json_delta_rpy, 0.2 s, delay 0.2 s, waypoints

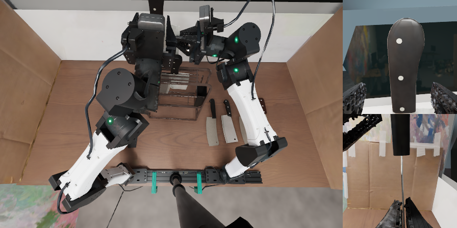R 352 33 574, 4 99 16, 99 -6 13, 2. L 309 76 657, 94 -8 32, -6 -100 -7, 64. Camera -8 39 895, 38 -1 -93, 0 -100 1

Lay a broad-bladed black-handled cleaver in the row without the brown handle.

{"right": {"position": {"x": -0.2, "y": 0.0, "z": 0.1}, "rotation": {"roll": 0.0, "pitch": 0.0, "yaw": -0.2}, "grip": 0.00}, "left": {"position": {"x": 3.6, "y": -6.1, "z": -4.1}, "rotation": {"roll": 0.6, "pitch": 0.6, "yaw": -0.5}}}
